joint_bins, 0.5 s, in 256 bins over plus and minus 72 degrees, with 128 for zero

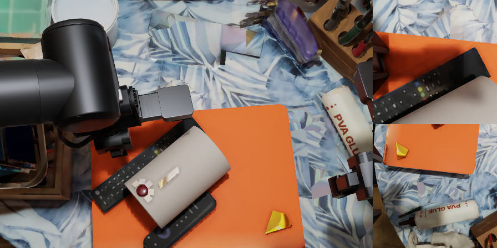R joints -99 -83 111 -138 -158 40 -75, 240 -250 228, 0 0 -100, 13 -99 0, 62. L joints -87 29 -112 -106 73 68 -2, 359 107 73, 1 0 -100, -99 -15 -1, 26. Camera 140 1 998, 25 -1 -97, -5 -100 0

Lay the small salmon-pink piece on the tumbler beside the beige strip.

128 128 128 128 128 128 128 148 119 126 145 122 163 146 149 47
